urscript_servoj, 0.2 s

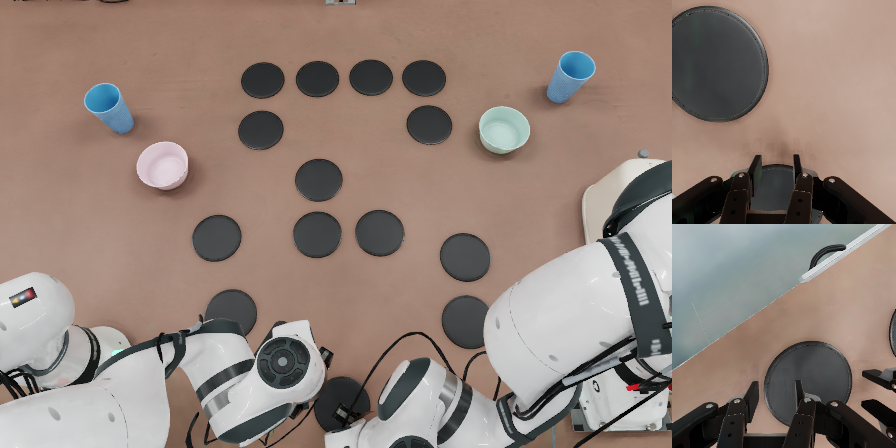R joints 70 25 31 -134 -51 155 -1, -122 -12 31, 10 16 -98, 53 82 19, 42. L joints 33 -21 -138 -145 -49 158 -117, -50 77 27, -4 -5 -100, 84 -54 -1, 36. Camera -90 17 1032, 36 1 -93, -1 -100 -2
servoj([1.2175, 0.4384, 0.5495, -2.3310, -0.8982, 2.7060, -0.0249]) # right
rq_move(136) # right
servoj([0.5827, -0.3733, -2.4006, -2.5371, -0.8574, 2.7618, -2.0343]) # left
rq_move(152) # left

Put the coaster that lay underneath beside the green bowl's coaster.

servoj([1.2289, 0.4584, 0.5343, -2.3233, -0.9199, 2.7165, -0.0077]) # right
rq_move(134) # right
servoj([0.6117, -0.4035, -2.4402, -2.5278, -0.9013, 2.7746, -2.0020]) # left
